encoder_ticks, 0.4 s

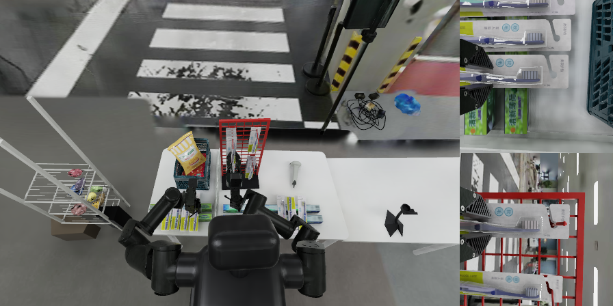R joints -32 -19 58 -115 -32 18 -62, 557 15 419, 100 5 3, 5 -100 0, 21. L joints -28 44 -40 -92 119 57 72, 370 230 76, 8 0 -100, 2 -100 0, 21. Camera -89 33 1429, 54 0 -84, 1 -100 1
1689,1829,2703,744,1683,2254,1338,21,1735,2543,1593,996,3403,2700,2872,21

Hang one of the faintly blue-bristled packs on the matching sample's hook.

1689,1829,2703,744,1683,2254,1338,14,1713,2577,1578,951,3469,2679,2914,13
